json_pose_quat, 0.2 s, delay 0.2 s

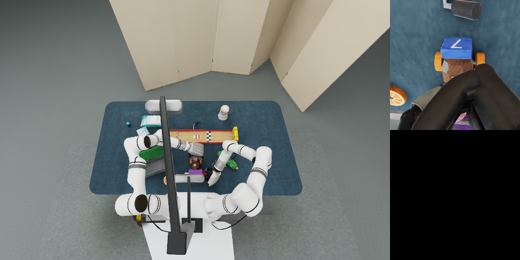R 204 -74 36, 45 42 -78, -87 1 -50, 22, tips -17 96 117, -34 121 143, -32 80 87, -42 81 67, -56 83 55. L 300 -17 86, -34 12 -93, -7 -99 -10, 27, tips -4 95 118, 13 124 145, 18 80 84, 35 78 77, 50 82 63. Camera -43 -29 1260, 43 1 -90, -2 -100 -2
{"right": {"position": [0.204, -0.074, 0.036], "rotation": [0.327, -0.703, 0.631, -0.029], "gripper": 0.022, "thumb": [-0.017, 0.096, 0.117], "index": [-0.034, 0.121, 0.143], "middle": [-0.032, 0.080, 0.087], "ring": [-0.042, 0.081, 0.067], "little": [-0.056, 0.083, 0.055]}, "left": {"position": [0.300, -0.017, 0.086], "rotation": [0.055, -0.983, 0.025, 0.173], "gripper": 0.027, "thumb": [-0.004, 0.095, 0.118], "index": [0.013, 0.124, 0.145], "middle": [0.018, 0.080, 0.084], "ring": [0.035, 0.078, 0.077], "little": [0.050, 0.082, 0.063]}}

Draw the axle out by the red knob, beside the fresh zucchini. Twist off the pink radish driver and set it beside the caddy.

{"right": {"position": [0.205, -0.074, 0.036], "rotation": [0.328, -0.702, 0.631, -0.030], "gripper": 0.005}, "left": {"position": [0.301, -0.015, 0.085], "rotation": [0.054, -0.983, 0.001, 0.175], "gripper": 0.010, "thumb": [-0.004, 0.095, 0.119]}}
